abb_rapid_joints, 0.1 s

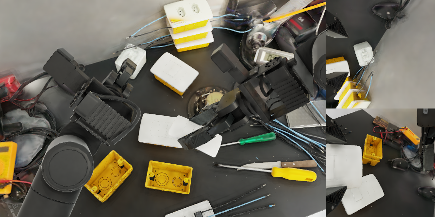R joints -36 -50 43 -109 -89 61 2, 386 -43 155, 7 73 -68, 62 -57 -54, 79. L joints -29 28 -40 -107 103 15 65, 556 66 193, 67 -22 -70, 28 -80 53, 66. Camera 164 91 865, 38 -13 -92, -33 -94 0
T_ROB_R: MoveAbsJ [-35.8,-49.7,43.5,-108.6,-88.8,60.9,1.7], vmax, fine, tool0;
T_ROB_R: g_MoveTo 79.2;
T_ROB_L: MoveAbsJ [-29.3,28.2,-39.6,-107.1,103.0,14.5,64.8], vmax, fine, tool0;
T_ROB_L: g_MoveTo 65.6;

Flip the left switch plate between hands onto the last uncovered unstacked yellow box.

T_ROB_R: MoveAbsJ [-34.9,-50.4,45.8,-116.7,-84.4,61.4,-3.9], vmax, fine, tool0;
T_ROB_R: g_MoveTo 68.2;
T_ROB_L: MoveAbsJ [-33.0,28.7,-41.7,-105.5,100.3,17.1,70.5], vmax, fine, tool0;
T_ROB_L: g_MoveTo 78.3;
